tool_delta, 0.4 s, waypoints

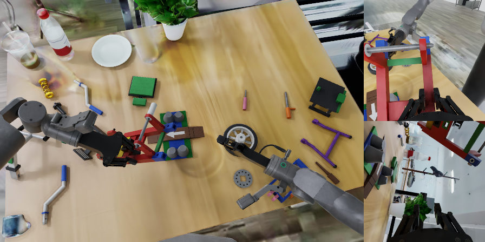R 110 740 291, -86 0 51, -13 -97 -22, 26. L -118 682 221, 91 29 -29, -28 -8 -96, 16. Camera 878, 0 90 43, 100 0 0

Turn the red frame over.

R500500500500500500501 L465518483480472537484
